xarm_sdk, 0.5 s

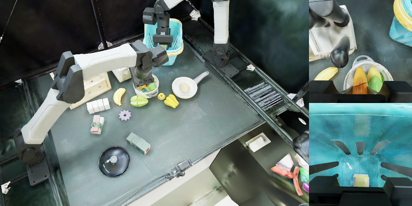R 227 -260 23, -28 20 -94, 57 82 1, 37. L 53 -38 53, 49 -11 -86, -21 -98 0, 33. Camera -477 229 781, 48 -30 -82, -53 -85 0
right.set_servo_cartesian([226.9, -259.5, 23.4, 179.6, -20.0, 145.3])
right.set_gripper_position(422)
left.set_servo_cartesian([53.2, -38.0, 53.3, 179.8, -30.2, -11.9])
left.set_gripper_position(378)

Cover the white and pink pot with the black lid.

right.set_servo_cartesian([226.4, -260.3, 22.5, 179.6, -20.0, 145.3])
right.set_gripper_position(552)
left.set_gripper_position(471)
